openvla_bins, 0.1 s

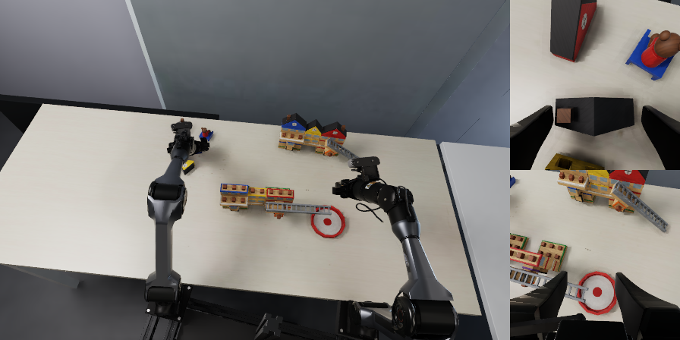R 287 47 924, -21 -11 97, 98 -3 21, 56. L -268 -89 1235, -11 2 99, 98 -15 11, 97. Camera 1056, 3 -51 -86

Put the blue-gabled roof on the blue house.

128 128 128 128 128 128 145 128 129 131 128 128 128 255
